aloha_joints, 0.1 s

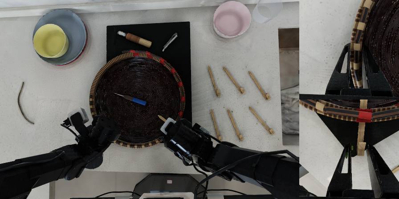R joints 54 106 -49 6 -16 -1, 213 -71 61, 15 19 -97, 77 -64 0, 21. L joints -40 102 -34 -7 38 -60, 268 215 47, 42 22 -88, 45 -89 -1, 14. Camera 297 -26 706, 6 9 -99, -6 -99 -10
[-0.695, 1.778, -0.588, -0.123, 0.670, -1.041, 0.14, 0.937, 1.857, -0.858, 0.102, -0.283, -0.019, 0.21]

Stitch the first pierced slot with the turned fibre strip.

[-0.695, 1.778, -0.588, -0.123, 0.669, -1.041, 0.00, 0.965, 1.841, -1.038, 0.285, -0.295, 0.002, 0.22]
